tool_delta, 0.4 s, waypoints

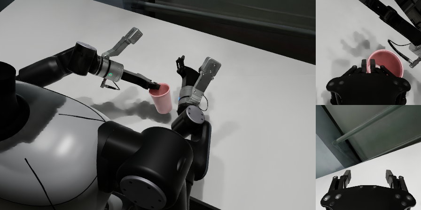R 110 725 694, 13 14 98, 86 48 -18, 67. L -7 752 624, 82 56 9, 40 -45 -80, 7. Camera 869, 0 81 59, 100 0 0

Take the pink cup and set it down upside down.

R495487477502491529500 L508497490489513468493
